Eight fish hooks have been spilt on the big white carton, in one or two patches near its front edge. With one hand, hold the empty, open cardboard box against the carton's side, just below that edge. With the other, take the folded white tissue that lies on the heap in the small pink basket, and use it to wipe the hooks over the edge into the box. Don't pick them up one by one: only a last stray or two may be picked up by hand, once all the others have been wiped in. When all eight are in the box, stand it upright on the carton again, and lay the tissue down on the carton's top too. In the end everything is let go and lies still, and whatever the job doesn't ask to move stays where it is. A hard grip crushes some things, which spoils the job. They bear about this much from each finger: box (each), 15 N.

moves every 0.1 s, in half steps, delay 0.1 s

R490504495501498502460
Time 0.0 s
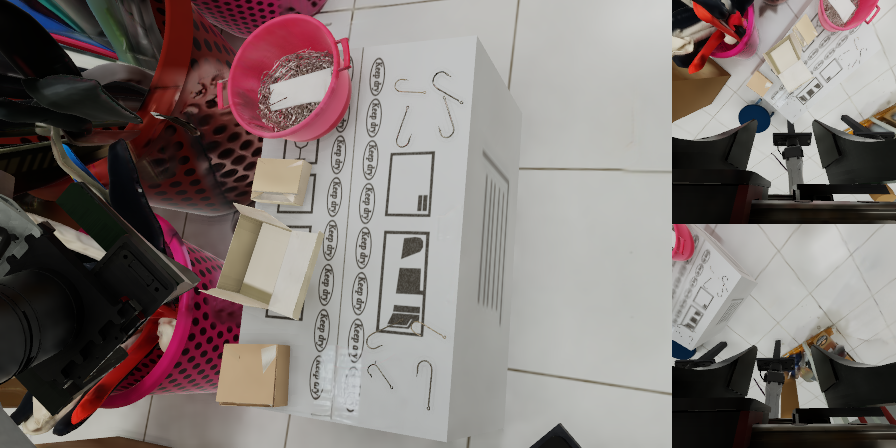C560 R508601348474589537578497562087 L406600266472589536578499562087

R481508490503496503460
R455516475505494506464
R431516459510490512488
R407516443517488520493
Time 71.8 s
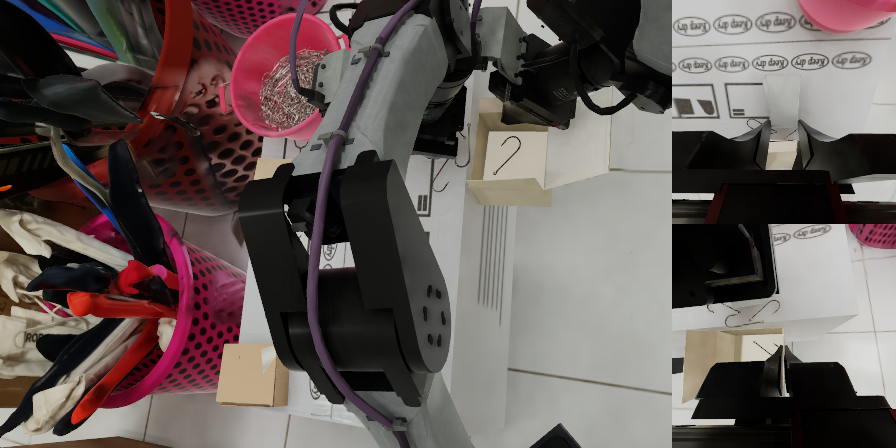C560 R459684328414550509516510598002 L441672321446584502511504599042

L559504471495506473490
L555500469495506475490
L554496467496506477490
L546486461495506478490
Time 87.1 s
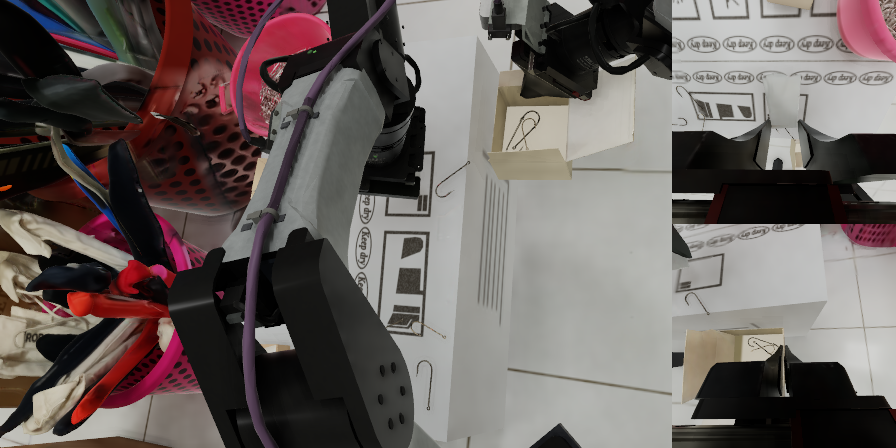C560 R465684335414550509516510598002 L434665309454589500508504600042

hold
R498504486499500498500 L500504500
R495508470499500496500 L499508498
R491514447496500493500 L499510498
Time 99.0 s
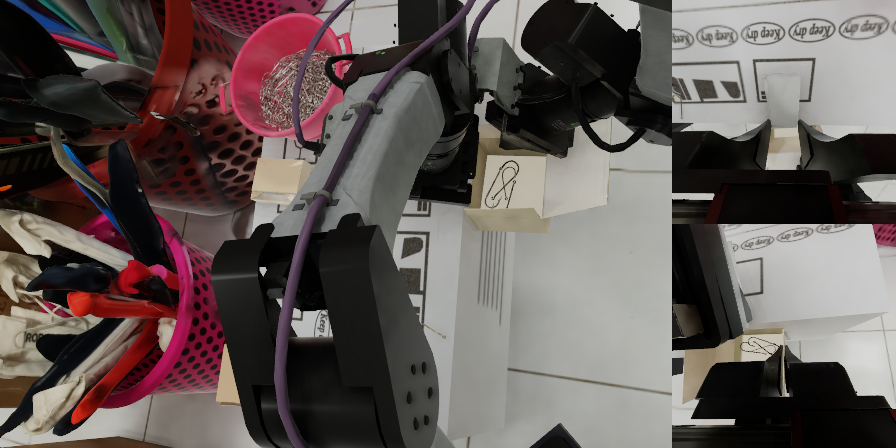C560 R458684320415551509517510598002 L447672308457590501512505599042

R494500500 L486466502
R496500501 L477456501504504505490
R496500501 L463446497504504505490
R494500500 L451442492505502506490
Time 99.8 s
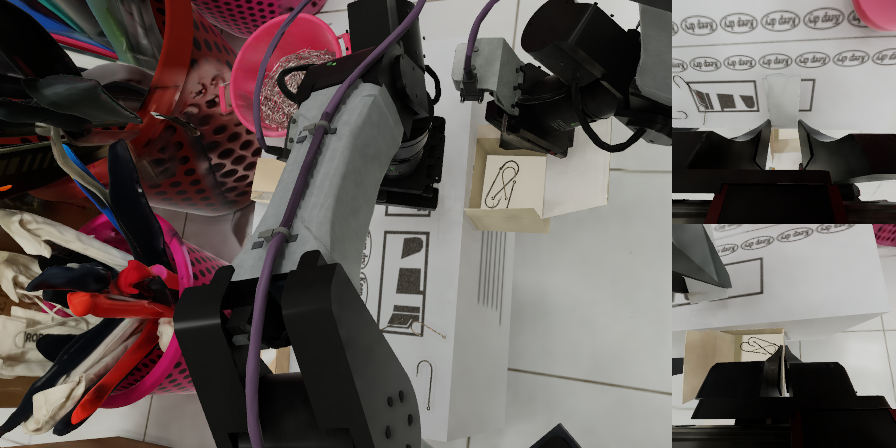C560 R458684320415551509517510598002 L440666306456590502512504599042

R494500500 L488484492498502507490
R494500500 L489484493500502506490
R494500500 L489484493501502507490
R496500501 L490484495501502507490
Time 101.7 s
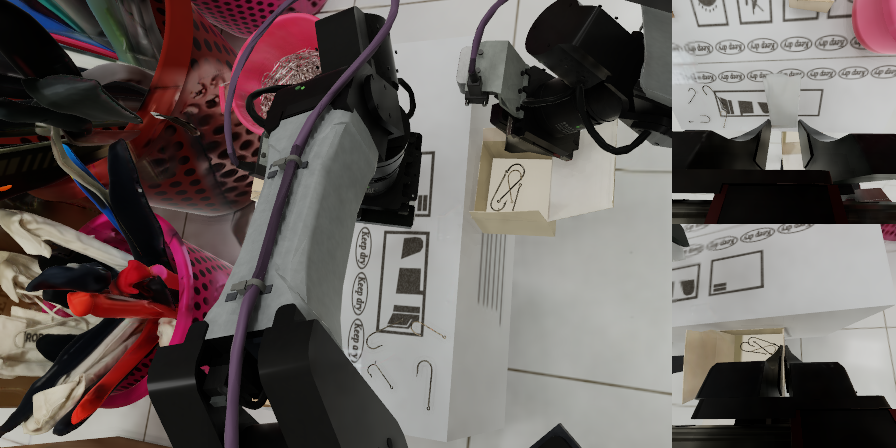C560 R460685319416553509517511598002 L434660300453588502511504599042

R520488499502498506500 L461476439499494498490
R515486493504496507500 L461484433499494498490
R515486487504496507500 L464492431
R517486470504496507500 L468498432499496498490
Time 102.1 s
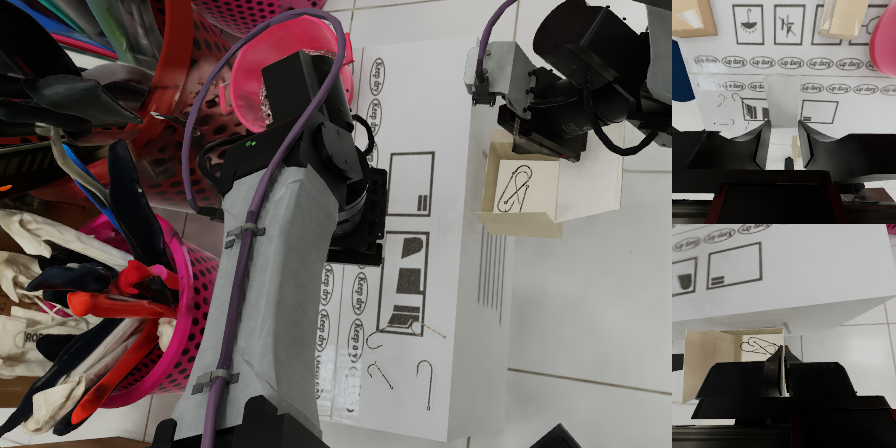C560 R462686318416553509518511598002 L427655289453588499506504600042

R516488457502498506500 L468502438
R511488446502498506500 L468506444502496499490
R507488447504502505500 L466506445
R503490442504506505500 L467506452507498499490
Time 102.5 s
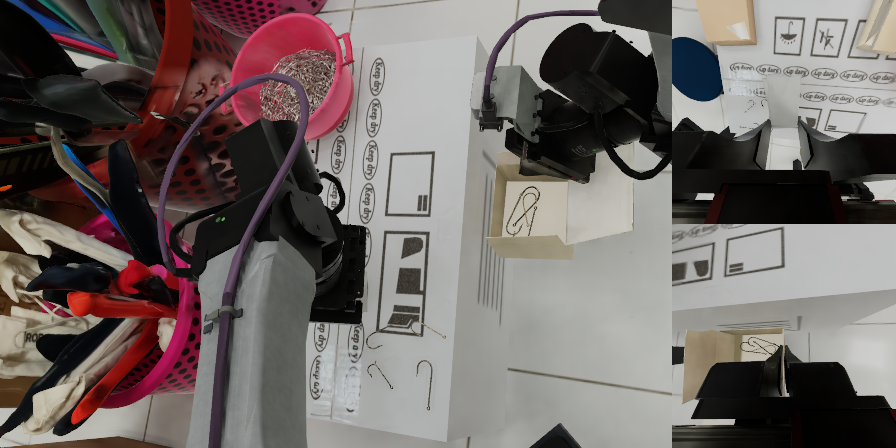C560 R463687310416554505513512598002 L421655274453588494502508600042

R501492433504510505500 L466506458510498499490
R502496425503512503500 L471508469510500499490
R504500425501514502500 L473512478509500498490
R508506433500518500500 L478516487510502497490
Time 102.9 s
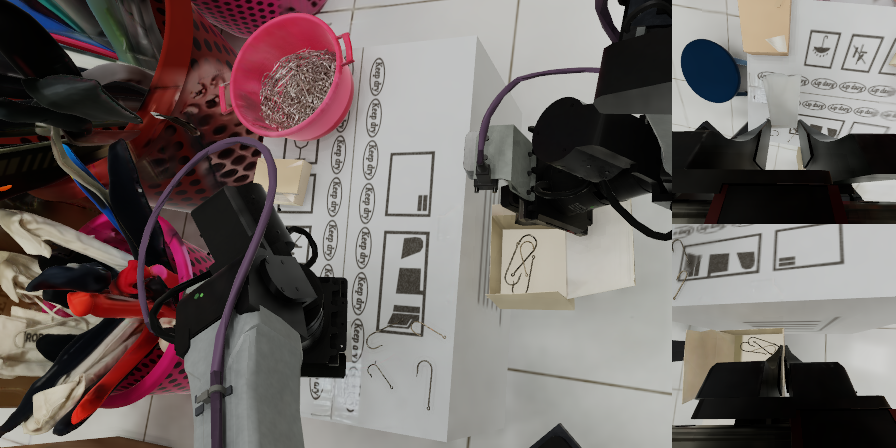C560 R460687295415553501508511599002 L417656262453587490498510599042

R512512437500520497500 L478520490512502498490
R514514449500520497500 L481522493512502498490
R510512460500520497500 L479522497513502500490
R504508473502520499500 L479524503513502500490
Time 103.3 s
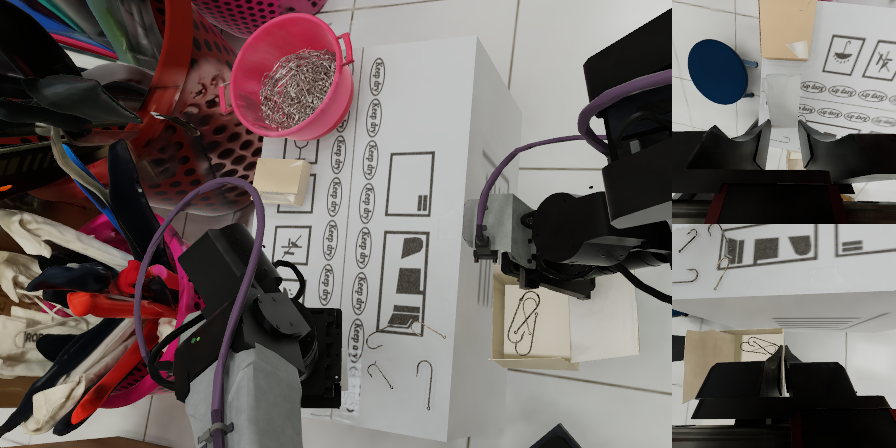C560 R460688279416555501508511599002 L414659255454588488496511599042

R497504479500520500500 L480526507513502500490
R500506484502518499500 L482526516514502501490
R504510489502516496500 L481526521516504500490
R508512501503514495500 L484522527516504500490
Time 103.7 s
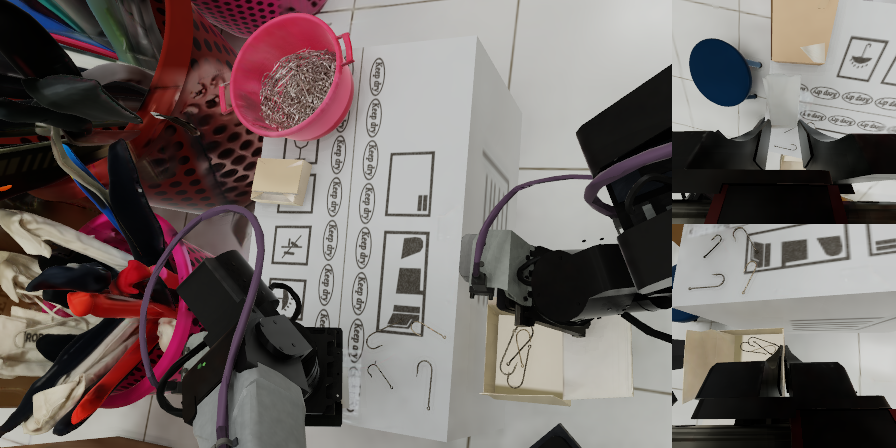C560 R458687271415553502510512599002 L413663251454588487495512599042

R509512508505512493500 L483518530514504501490
R513514518505512493500 L488512532514504501490
R513512521506510495500 L489510530513502500490
R513510521505510496500 L492508528513502500490
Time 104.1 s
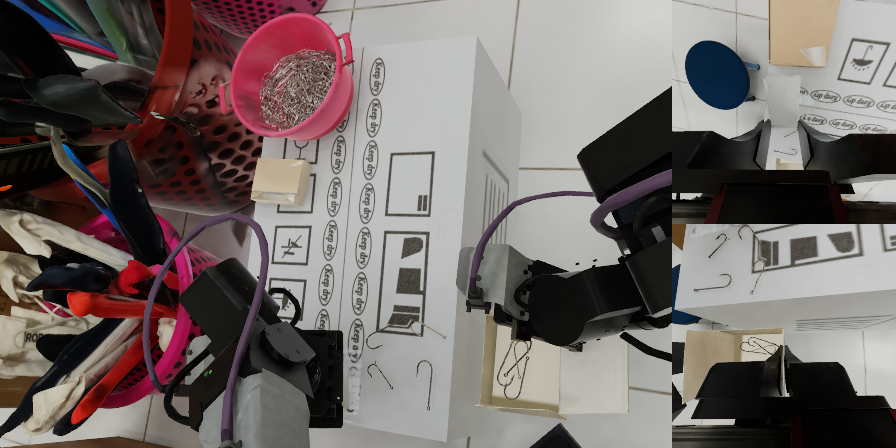C560 R457688268416554504513513598002 L412665251453588489496511599042

R513510521505508496500 L494508526512502498490
R513510521505508496500 L494508526512502498490
R513510521505506496500 L494508526512502498490
R513510518505506496500 L494506521509500498490
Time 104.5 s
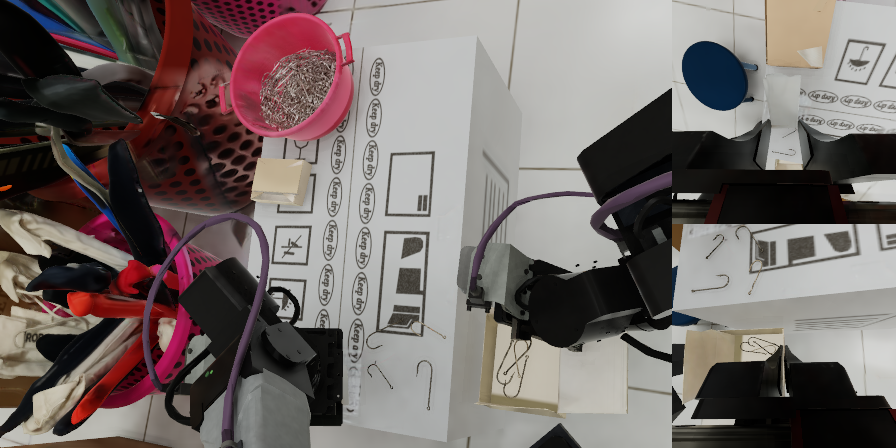C560 R457688269416554505514512598002 L411665252453588491496508600042

R510508515503504497500 L496506514
R512508511 L498504507
R512506508 L498500504
R507502505
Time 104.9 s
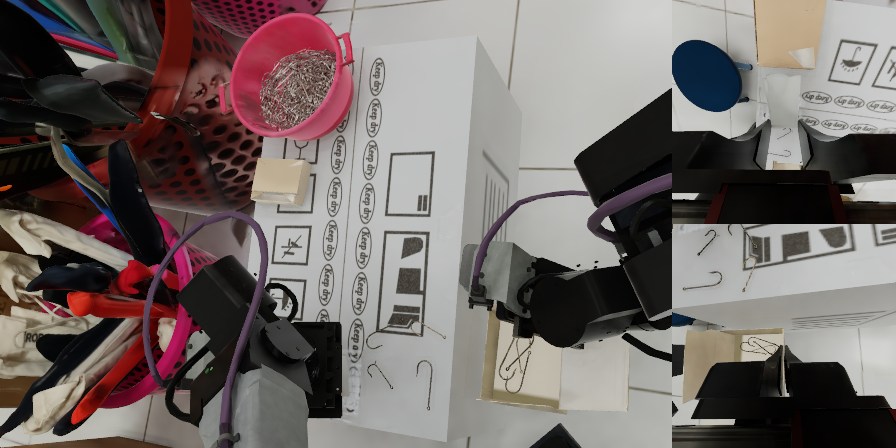C560 R458689270417555507516510598002 L411666254454589493496506600042

hold
R497496500
R497496500
R497496500
R497496500
R497496500
R497496500
R497496500
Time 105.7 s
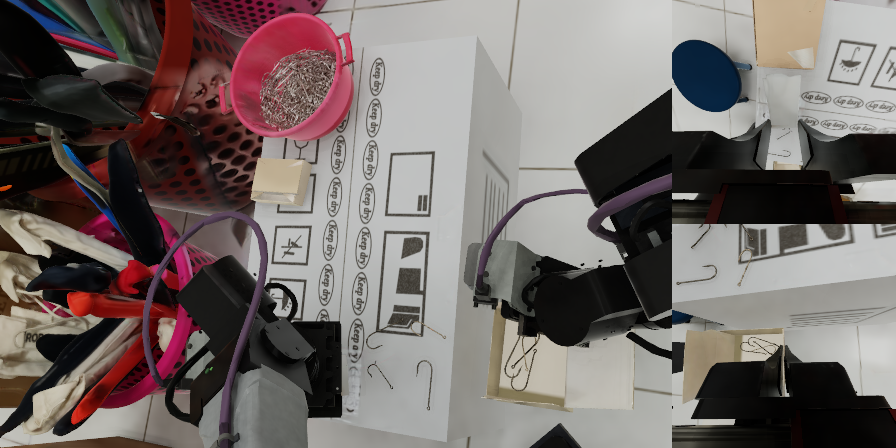C560 R459689270417555508516510598002 L411666254454589494496505600042

hold
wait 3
R492496497 L497504500
R485492495500500503500 L496510501
R478488493498500504500 L496514501501500502490
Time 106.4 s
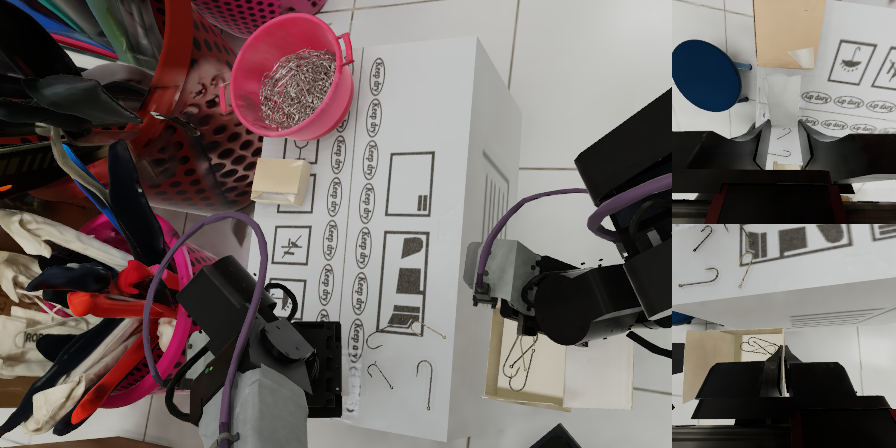C560 R459689270417555508516510598002 L411666254454589493496506600042

R474484491497500505500 L494516502
R470482489498500507500 L496516501
R470482489498500507500 L499522498
R470482489498500507500 L502526496
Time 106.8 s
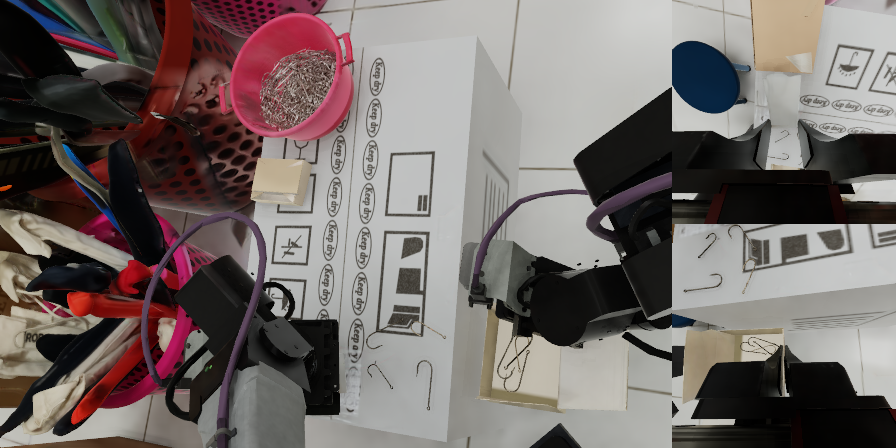C560 R457688270416553507516511598002 L409667255453588494495505600042

R474484491498500507500 L503524495
R477484491 L503522495
R477486491 L503522495
R477486491 L506520495
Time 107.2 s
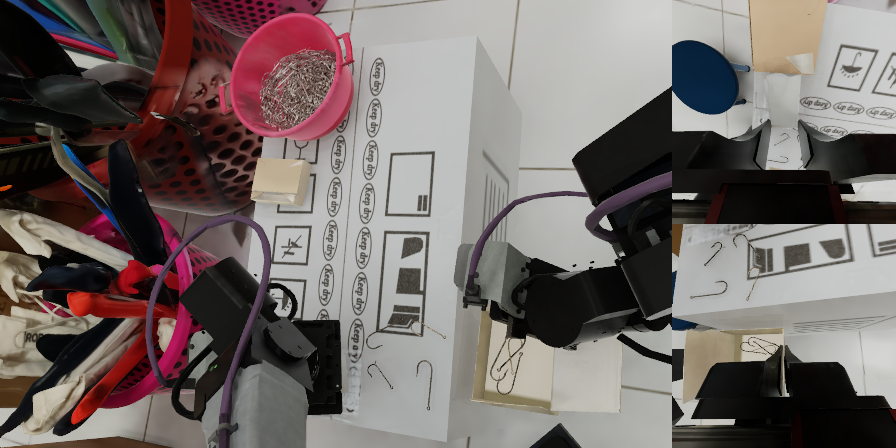C560 R456687269415552507516512598002 L409669255453588494495504600042

R478486493 L506518495
R484490493 L506514495
R485490495 L506512495
R485490495 L508512494
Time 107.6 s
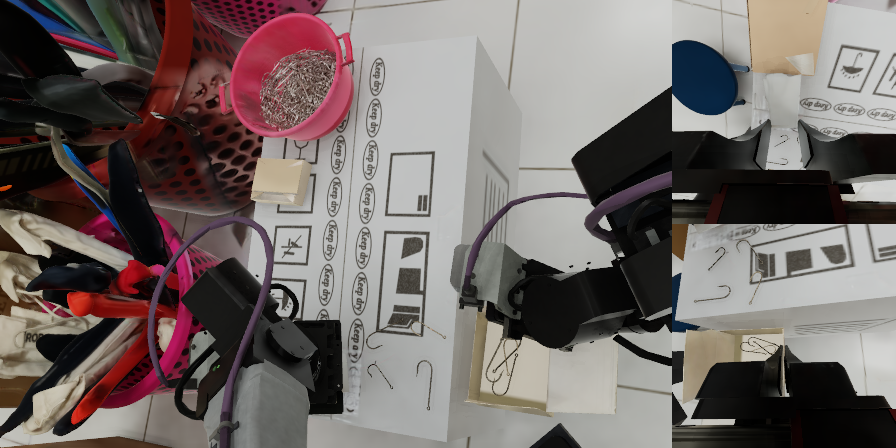C560 R455687269415551507515512598002 L409670255453588494495504600042

R485490495 L508514494
R488492495 L506510495
R495496497 L503506497
hold
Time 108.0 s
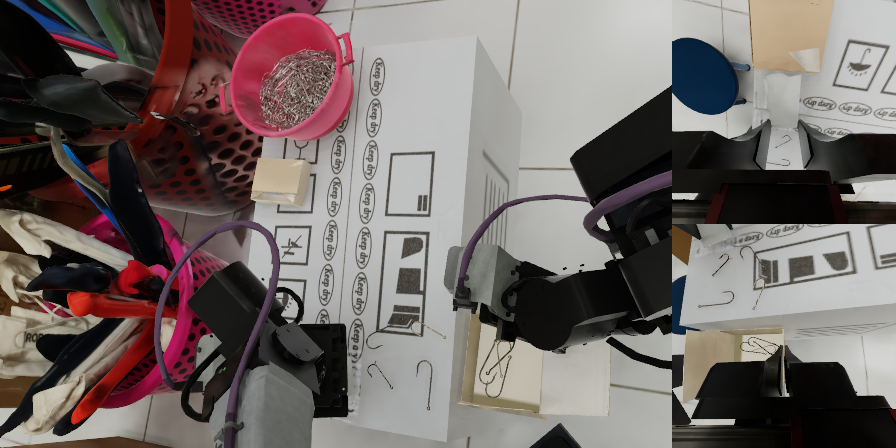C560 R453686269414551507515513598002 L410671254454588493495505600042

hold
R499494498
R496494498
R496494498
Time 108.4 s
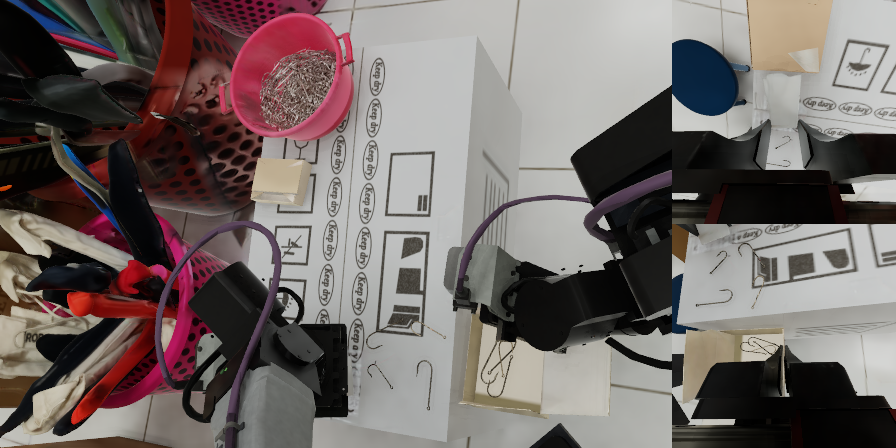C560 R453686269415552507515512598002 L410671254453588494496505600042

R499496498
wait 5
R496500501 L503506500
R491500502 L506512500501498502490
R490498501 L517512499
R487500500 L526508499501496502490
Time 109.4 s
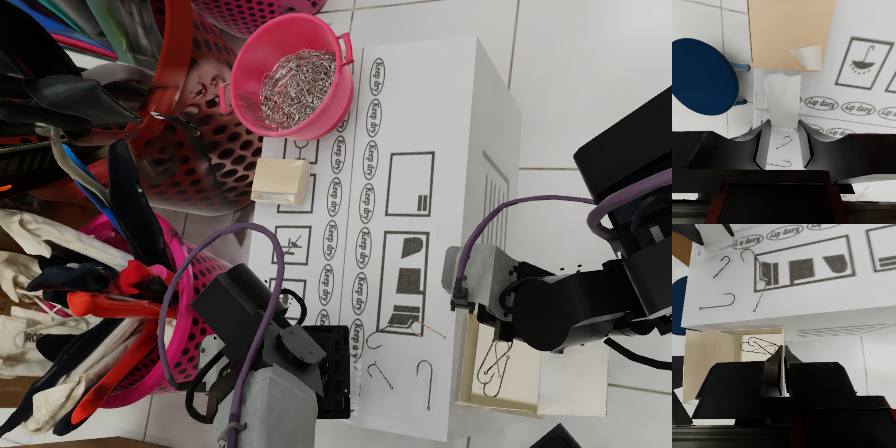C560 R453685268414550507516513598002 L410672254453588494496505600042

R493502501 L536508496501494502490
R494502502 L546508495500492497490
R494502502 L554508496502492493490
R494502502 L558508490501492492490
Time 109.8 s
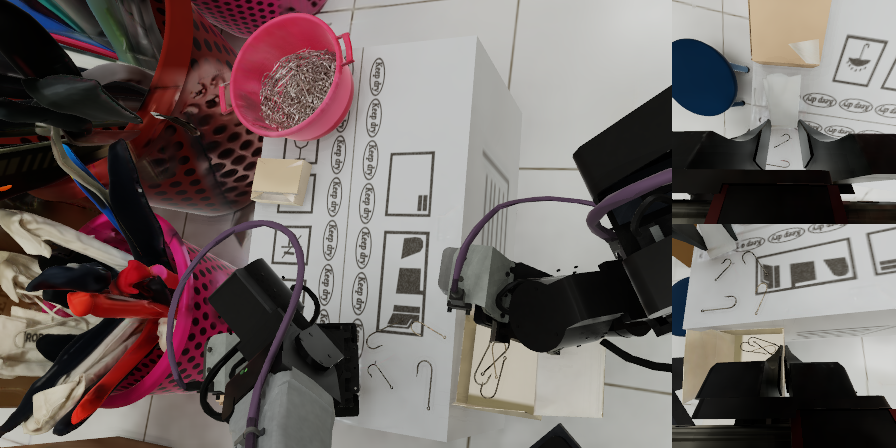C560 R452685268414551507516513598002 L412672255449586494495503600042

R494502502 L561510485499490490490
R494502502 L563510481497488490490
R496502501 L563510478494486490490
R494500500 L563510475492486488490
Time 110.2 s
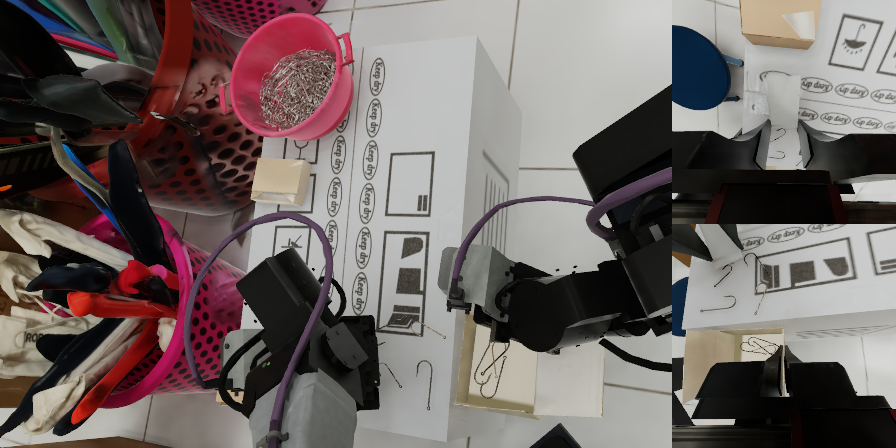C560 R452686268414551507516513598002 L418672257449586497494500600042

R494500500 L563512472492484488490
R494500500 L563512470492484488490
R494500500 L565512471491484487490
R494500500 L565512471491486487490
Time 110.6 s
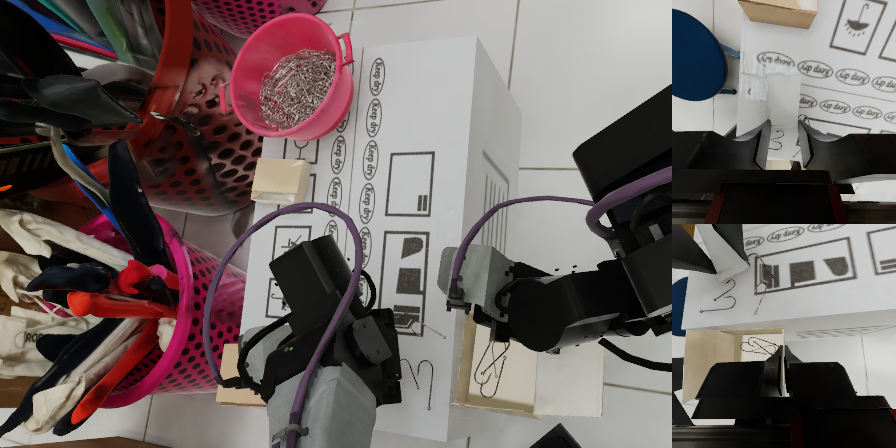C560 R452686268414551507516512598002 L423672258448586496490499600042

R494500500 L566512473490486485490
R494500500 L569514473490488482490
R494500500 L570514474490488479490
R494500500 L571514479490490479490
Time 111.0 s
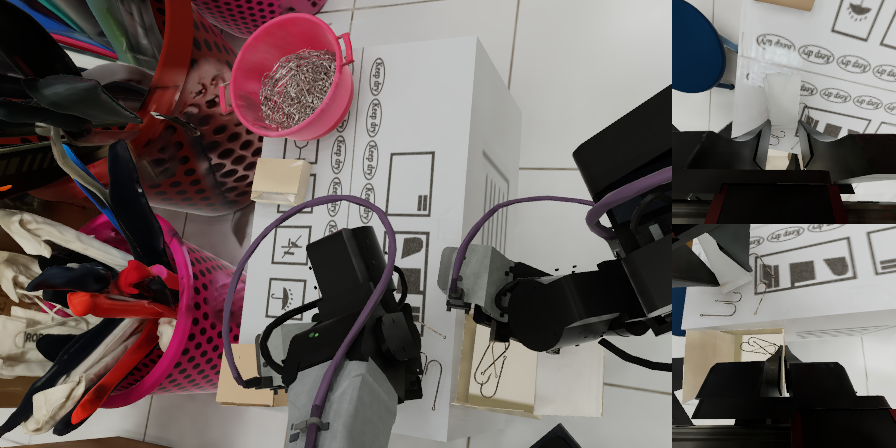C560 R452686268414551507516512598002 L428671259447585496488497599042

R494500500 L574514482489490478490
R494500500 L575516483489490478490
R494500500 L575514486490490477490
R494500500 L575516486491490474490
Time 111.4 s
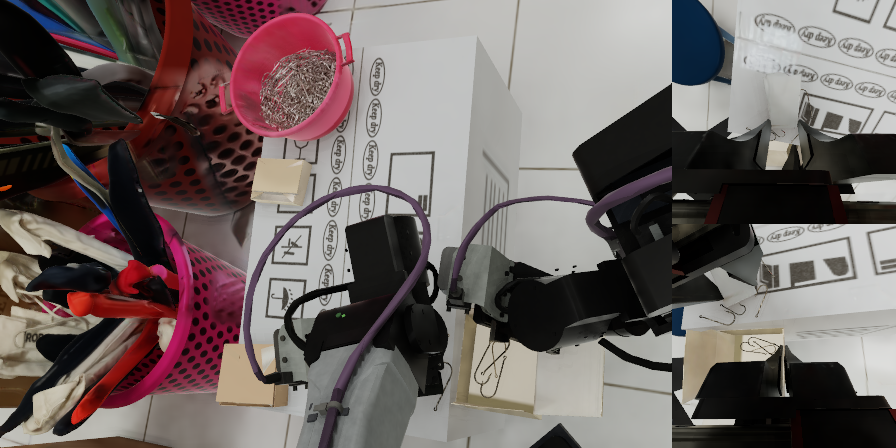C560 R452686268414551507516512598002 L433671260446584495487498599042

R494500500 L565514484491490474490
R494500500 L555512482491492474490
R494500500 L548510480490494477490
R494500500 L544508481490494477490
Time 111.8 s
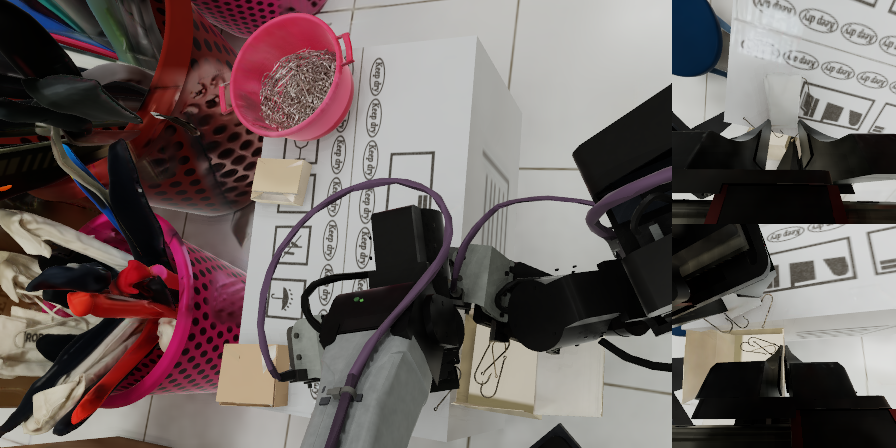C560 R452686268414551507516512598002 L437671261447585494485497599042

R494500500 L543506479490496477490
R494500500 L538504480490496479490
R494500500 L537502479490496479490
R494500500 L536498480490496479490
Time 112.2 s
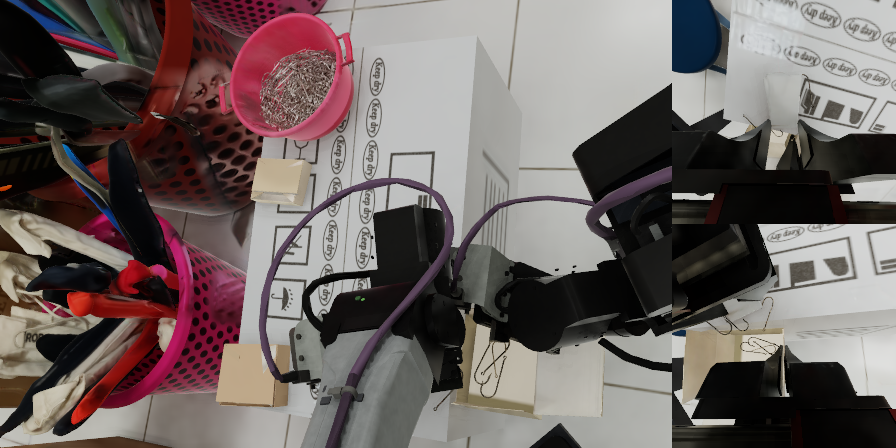C560 R452686268414551507516512598002 L438672261449586494484497599042

R494500500 L520490477490502482490
R494500500 L504480473488506486490
R494500500 L488468476488514489490
R494500500 L472458482489518496490
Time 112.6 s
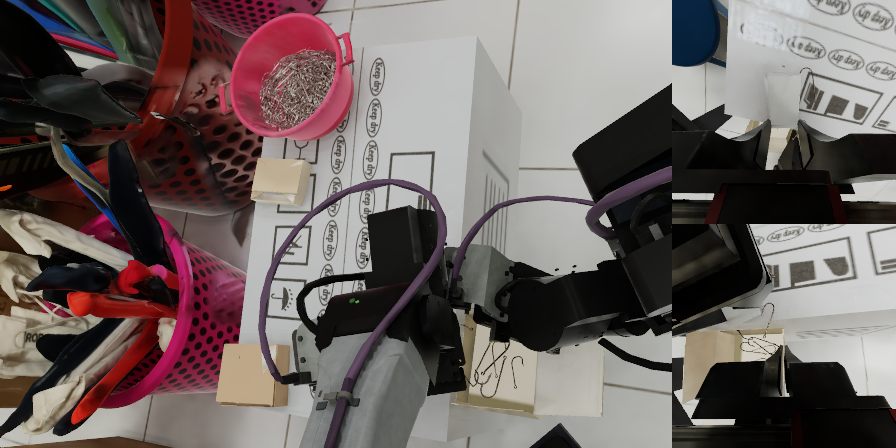C560 R452686268414551507516512598002 L439671260455589494485499599042

R494500500 L456454498491524502490
R494500500 L445454513493528504490
R494500500 L436458521494530505490
R494500500 L428460530497532505490
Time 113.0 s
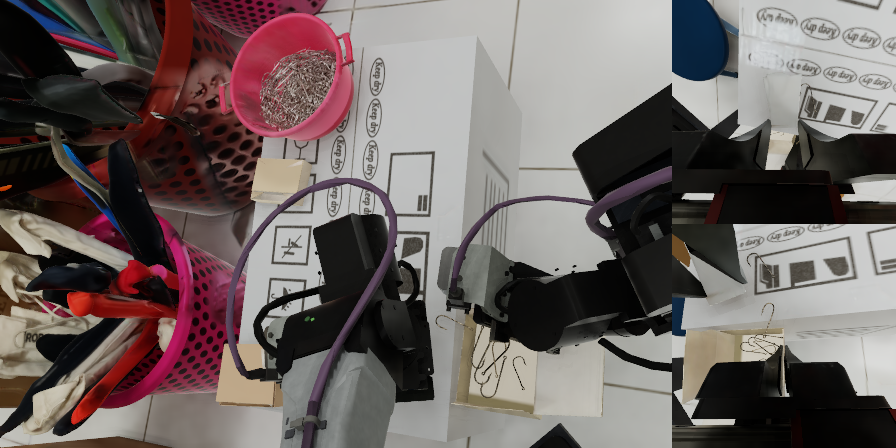C560 R452686268414551507516512598002 L432668258455589493492503600042

R494500500 L429468537501530504490
R494500500 L429478540501528504490
R494500500 L431488543501526502490
R494500500 L430492544503524503490
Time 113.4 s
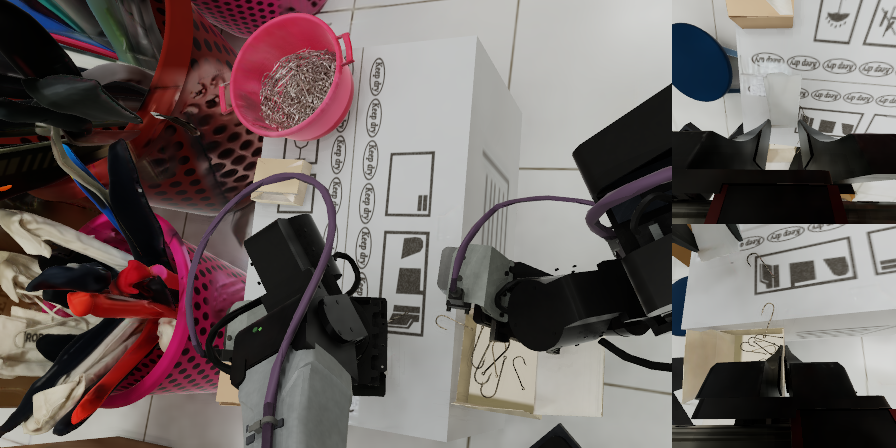C560 R452686268414551507516512598002 L422665260454589496502506600042

R494500500 L440488544505520503490
R494500500 L451484542507518505490
R494500500 L467482536507514505490
R494500500 L478482529507508505490
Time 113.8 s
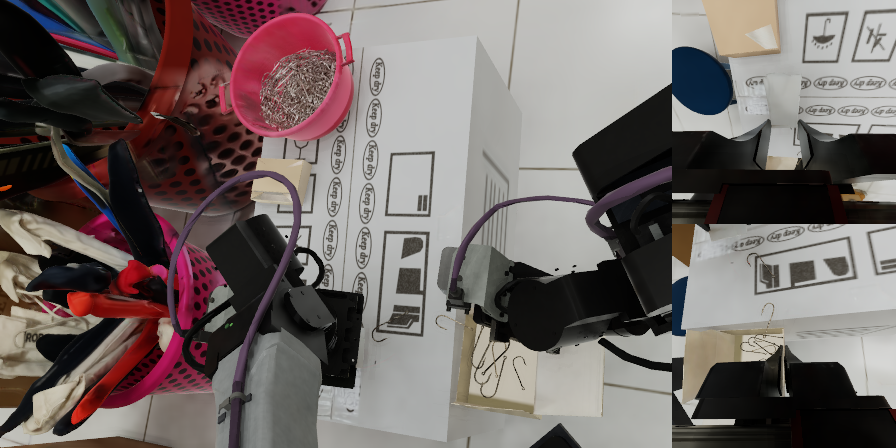C560 R452686268414551507516512598002 L416667263455589499511507599042

R494500500 L484482524507504505490
R494500500 L484484521505502503490
R494500500 L486484520505500503490
R494500500 L486484520505500503490
